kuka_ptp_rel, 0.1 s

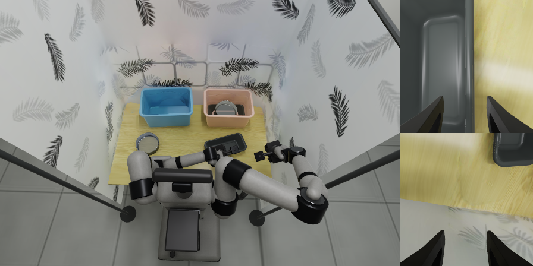R joints -56 121 -74 -123 -15 -23 -35, 244 -412 254, 26 9 -96, 92 29 27, 38. L joints -13 2 -73 -109 4 78 9, 300 -203 104, 38 -40 -83, -91 -29 -28, 40. Camera -185 -43 1275, 47 -1 -88, 2 -100 2

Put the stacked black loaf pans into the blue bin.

R: GRIP(40.1)
L: PTP_REL {A1 0.17, A2 -0.99, A3 0.01, A4 2.86, A5 -0.55, A6 -1.88, A7 -0.49}
L: GRIP(40.3)
